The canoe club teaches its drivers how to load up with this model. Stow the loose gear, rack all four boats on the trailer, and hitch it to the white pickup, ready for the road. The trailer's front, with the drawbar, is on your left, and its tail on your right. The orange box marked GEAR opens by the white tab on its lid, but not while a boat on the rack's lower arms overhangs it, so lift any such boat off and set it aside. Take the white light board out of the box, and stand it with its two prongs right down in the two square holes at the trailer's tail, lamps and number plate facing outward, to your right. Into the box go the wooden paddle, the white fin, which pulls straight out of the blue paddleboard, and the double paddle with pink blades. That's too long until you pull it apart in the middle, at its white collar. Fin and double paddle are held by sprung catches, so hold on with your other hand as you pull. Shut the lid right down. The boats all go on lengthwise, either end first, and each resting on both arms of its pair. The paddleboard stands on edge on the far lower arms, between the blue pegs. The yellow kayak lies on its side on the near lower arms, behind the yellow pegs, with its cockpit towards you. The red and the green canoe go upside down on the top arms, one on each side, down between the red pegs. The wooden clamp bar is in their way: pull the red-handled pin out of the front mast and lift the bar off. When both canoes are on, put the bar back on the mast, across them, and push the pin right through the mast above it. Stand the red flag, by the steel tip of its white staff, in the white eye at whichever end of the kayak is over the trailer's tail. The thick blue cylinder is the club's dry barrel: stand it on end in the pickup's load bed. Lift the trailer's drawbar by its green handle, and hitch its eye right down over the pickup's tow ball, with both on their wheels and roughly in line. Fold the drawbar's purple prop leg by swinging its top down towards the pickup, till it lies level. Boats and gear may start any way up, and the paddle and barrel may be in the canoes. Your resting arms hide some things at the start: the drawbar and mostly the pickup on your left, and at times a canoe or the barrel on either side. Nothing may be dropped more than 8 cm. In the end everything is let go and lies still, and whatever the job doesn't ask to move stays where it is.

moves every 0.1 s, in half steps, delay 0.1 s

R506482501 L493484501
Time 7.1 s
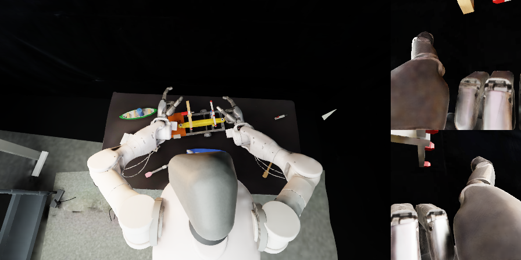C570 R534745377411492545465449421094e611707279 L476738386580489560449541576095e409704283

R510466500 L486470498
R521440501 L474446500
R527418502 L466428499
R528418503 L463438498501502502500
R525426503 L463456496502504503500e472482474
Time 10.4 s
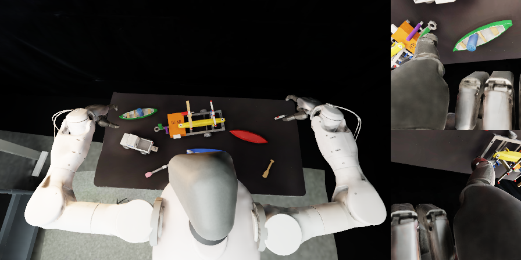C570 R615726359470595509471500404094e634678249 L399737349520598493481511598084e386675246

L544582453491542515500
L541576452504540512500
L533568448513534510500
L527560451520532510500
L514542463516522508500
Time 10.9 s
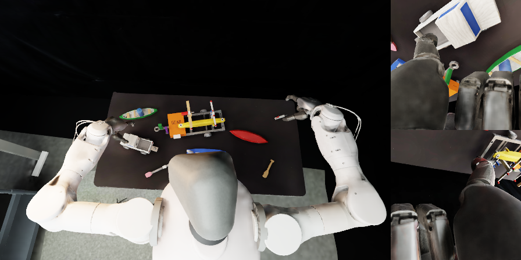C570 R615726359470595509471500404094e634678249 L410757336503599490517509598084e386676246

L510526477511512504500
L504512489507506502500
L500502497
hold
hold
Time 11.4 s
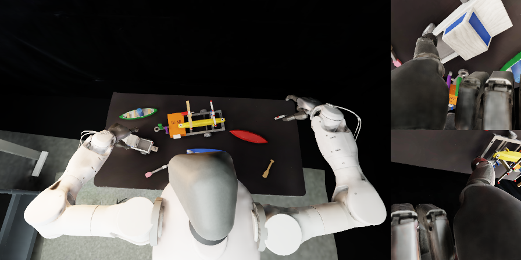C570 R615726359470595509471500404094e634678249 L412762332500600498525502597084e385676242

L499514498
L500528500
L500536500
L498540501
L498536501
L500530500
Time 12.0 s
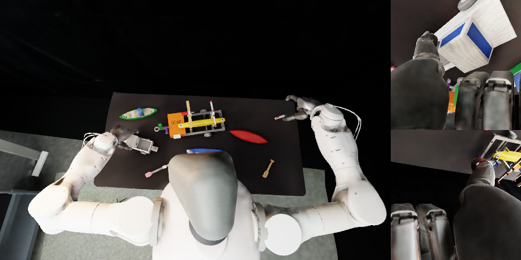C570 R615726359470595509471500404094e634678249 L411770332499600498525502597084e386677246

L500518500500500497467
L502504499500500497467
L502500499500500500491
L500500500500500500492
L500500500500500500492
L500500500500500500492
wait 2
L500490500
L500480500
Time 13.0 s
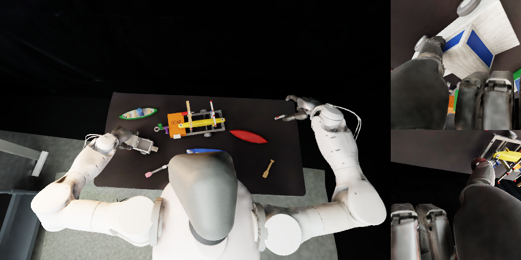C570 R615726359470595509471500404094e634678249 L411773332500600498525502597062e386678247

L500476503
L500476503
L501486502
L500496500
hold
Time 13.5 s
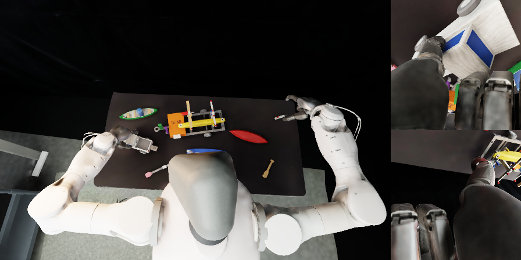C570 R615726359470595509471500404094e634678249 L412768332500600498525502597062e386677245

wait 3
L494496512496492501490
L489492521491484505490
L481490538490472503490
L474492548488460501490
L476492544495462497490
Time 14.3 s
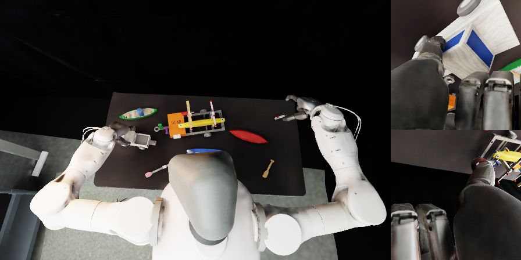C570 R615726359470595509471500404094e634678249 L408767338499600491508510599062e386678249

L480492536504466492490
L480500526510472500490
L479506519513478507490
L487518510509486505490
L495528504504494505490
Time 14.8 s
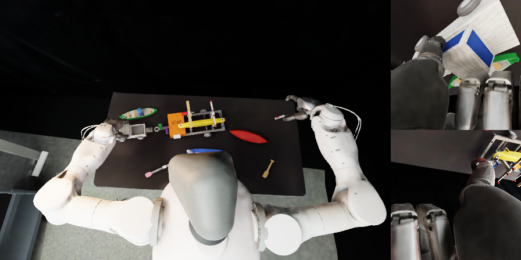C570 R615726359470595509471500404094e634678249 L402767346501600497481503598062e387680252

L498530501
L498528501
L500516500500500500530
L501502502500500500530
L500500500500500500515
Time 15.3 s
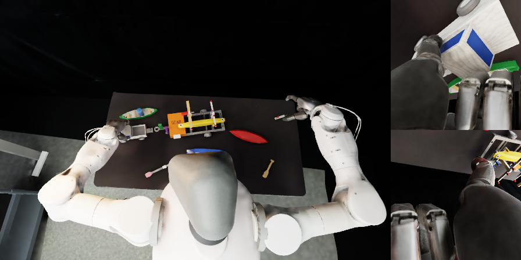C570 R615726359470595509471500404094e634678249 L402773346500600498480502598077e387681254

hold
hold
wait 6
L500482500
L500464500
L501454502502500499460
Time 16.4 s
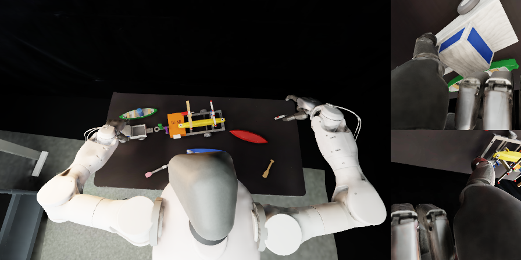C570 R615726359470595509471500404094e634678249 L402770346500600498480502598086e387681253

L506454501502500499460
L528472506501500494468
L551488513500500490483
L583496521500500487495
L607500526500500484500
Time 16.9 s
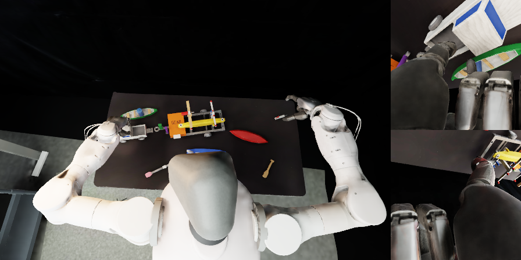C570 R615726359470595509471500404094e634678249 L410763348505600498480503598028e387679253

L618500524502502480500
L623496523504502476500
L614492519505502473500
L605490514505502473500
L575492507505500481500
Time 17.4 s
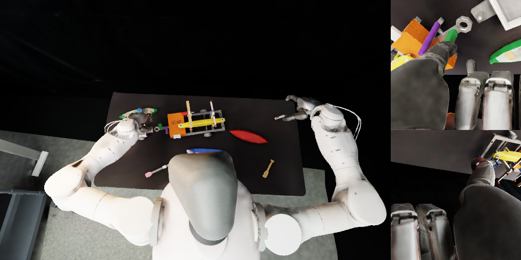C570 R615726359470595509471500404094e634678249 L441761354527596501481504598028e390683262

L547494504503500488500
L520498502501500494500
L506500501
hold
hold
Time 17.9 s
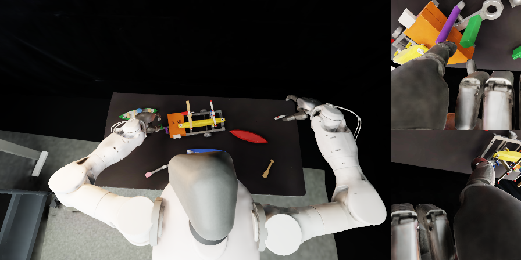C570 R615726359470595509471500404094e634678249 L450760355534594503482503598028e391685265

L502512499
L503524500
L503532500
L504534499
L504532499
L504528499
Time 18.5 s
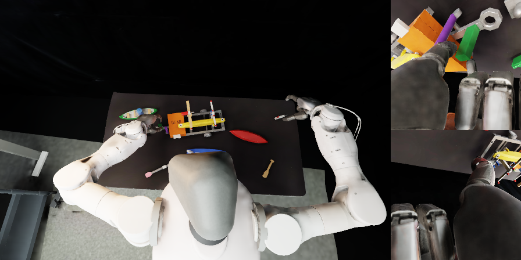C570 R615726359470595509471500404094e634678249 L450767355534594503481503598028e393687267

L502514499500502500472
L500504500500502500472
L500500500500500500490
L500500500500500500490
L500500500500500500490
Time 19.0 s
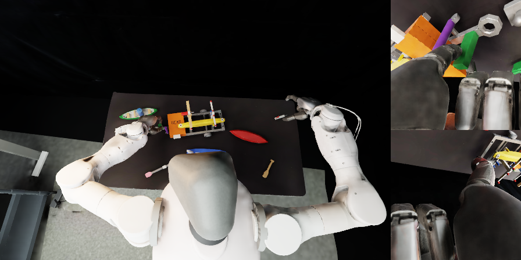C570 R615726359470595509471500404094e634678249 L451770355534594503482503598012e393688268

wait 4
L503486500499500506490
L506472501499500511490
L498472501499500511490
L493474501499500511490
L476484499499500506490
L462496497
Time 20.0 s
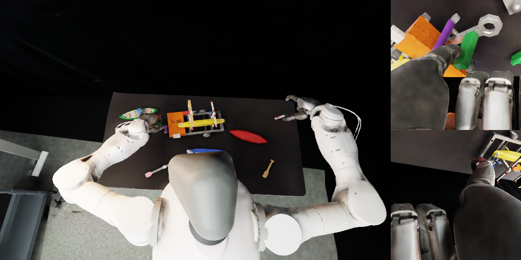C570 R615726359470595509471500404094e634678249 L450765355526597502482503598012e393686268

L465500497
L470500498
L482500499
L494500499
hold
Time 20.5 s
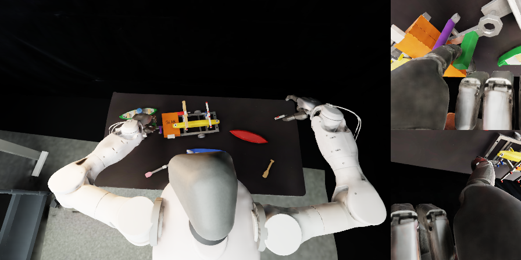C570 R615726359470595509471500404094e634678249 L443764354526597502482503598012e391685264

hold
L497506502500500497490
L496514501501500494490
L497518500501500492490
L497520500501500492490
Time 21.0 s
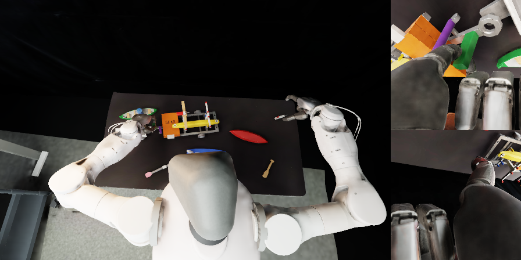C570 R615726359470595509471500404094e634678249 L442766354529596502482503598012e391685264

L497518500501500492490
L497516500502500493490
L500508500502500496530
L501502502499500498530
L503500500500500500521
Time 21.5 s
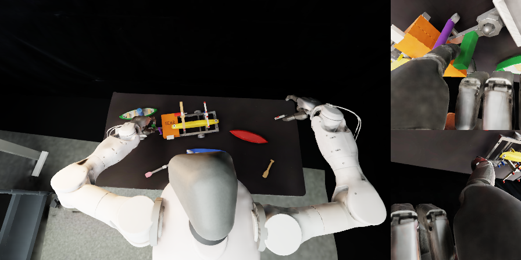C570 R615726359470595509471500404094e634678249 L442770354534594503482503598025e391687264

hold
hold
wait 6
L493484498
L488468497
L489464496500502500517
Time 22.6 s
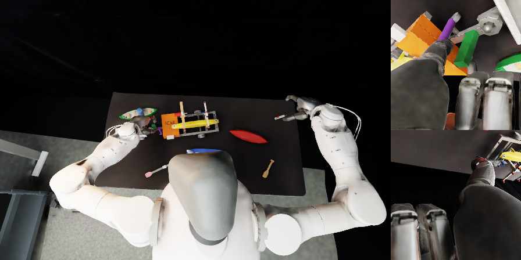C570 R615726359470595509471500404094e634678249 L441768354534594503482503598037e391686263

L494466492502504499517
L515468478507508502508
L535470467513512507500
L547482466523514507500
L557494465532514505500
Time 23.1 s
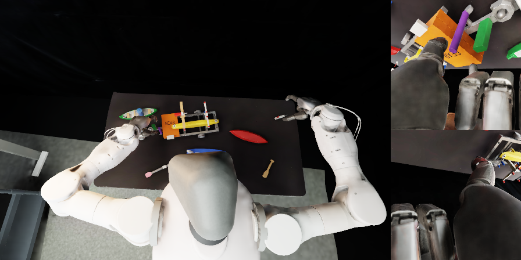C570 R615726359470595509471500404094e634678249 L445759348531595509490494599053e388682258

L542510467531514504500
L525518467528514503500
L513524477518510504500
L503530488508504501500
L501532494
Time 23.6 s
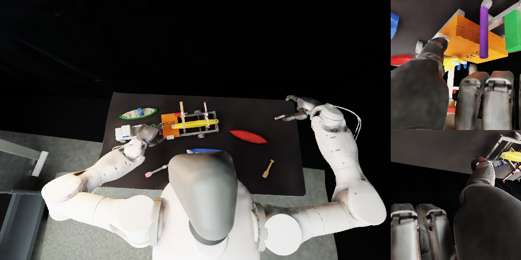C570 R615726359470595509471500404094e634678249 L454763341530591528502470595053e388684255

L500536497
L502520499
L502504499
hold
hold
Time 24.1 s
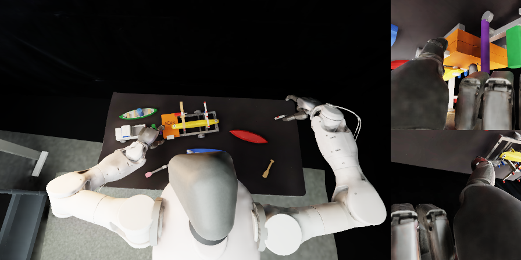C570 R615726359470595509471500404094e634678249 L454768340530591528502470595053e389686257

L487500500500502503500
L474500500
L453502496
L440502491
L434516491
L437530491
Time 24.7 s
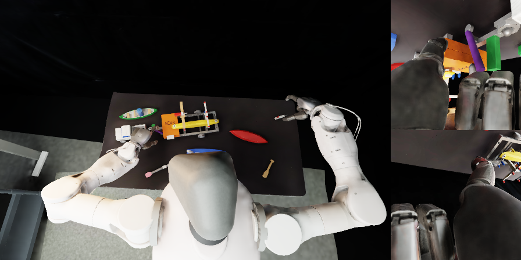C570 R615726359470595509471500404094e634678249 L443769339529591528503469595053e387684254

L450544491
L459552494
L478544495
L490532497
L499516498
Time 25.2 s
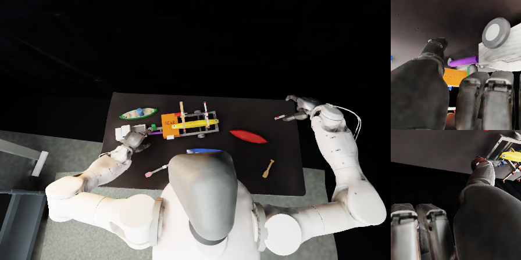C570 R615726359470595509471500404094e634678249 L432780338529591528503469595053e388686255

hold
hold
hold
L500486497
L500470497
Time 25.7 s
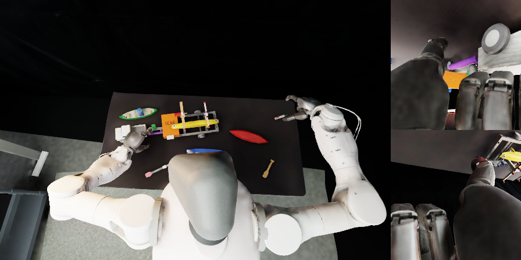C570 R615726359470595509471500404094e634678249 L432780337529591528503470595053e388686255

L495462507497496500496
L491462512494494499500
L487462536487492500500
L483464556480488498500
L482470580480488498500
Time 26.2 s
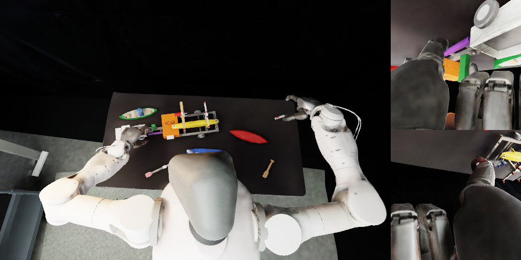C570 R615726359470595509471500404094e634678249 L429771343528593522497478597052e387683254

L481478596479488499500
L480486604481486502500
L477494610484484505500
L479500600485484507500
L480502587485484507500
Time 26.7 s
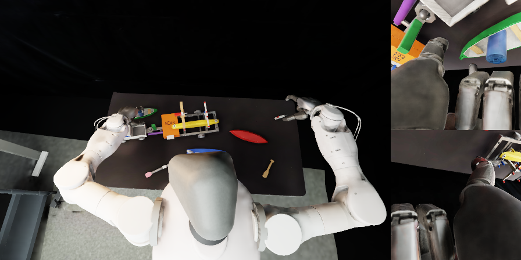C570 R615726359470595509471500404094e634678249 L422768369524597508483496598052e394687269

L483504559488488507500
L491506537491492507500
L495504517494496505500
L501500504
hold
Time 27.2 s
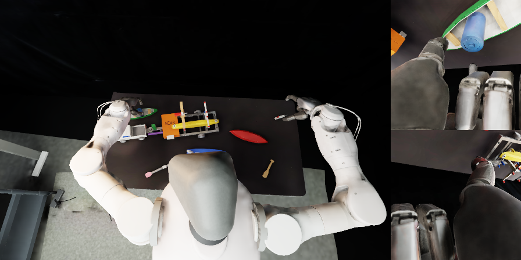C570 R615726359470595509471500404094e634678249 L419769381518598501475503597052e402690281

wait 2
L494510499
L492522499
L490530497
L489532499
L490530497
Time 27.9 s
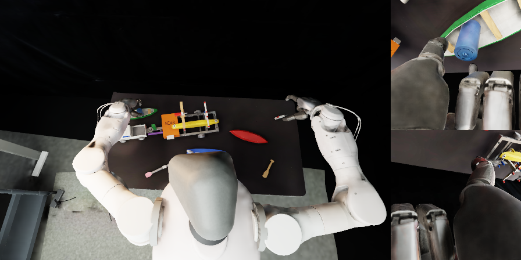C570 R615726359470595509471500404094e634678249 L417774381518598501475503597052e403692282

L492526499
L496514501498502501467
L500502500498502501467
L500498500500500500490
L500500500500500500490
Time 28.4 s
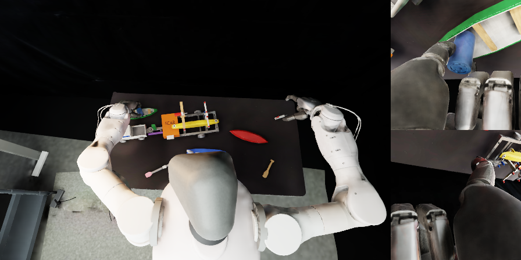C570 R615726359470595509471500404094e634678249 L416778381517598500476504597030e405693283

L500500500500500500490
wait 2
L500484500
L500468500
L498462501
L498462501
L498478501
L498496501
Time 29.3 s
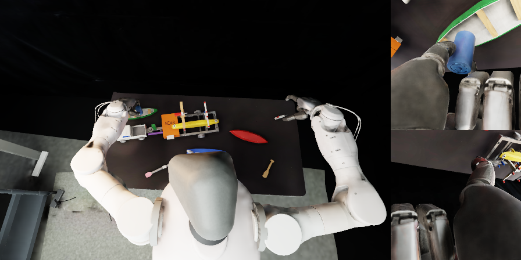C570 R615726359470595509471500404094e634678249 L416770381518598500476504597030e402690281

hold
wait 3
L500494484501498494490
L501486472503498490490
L496472450502496486490
L498462430501496482490
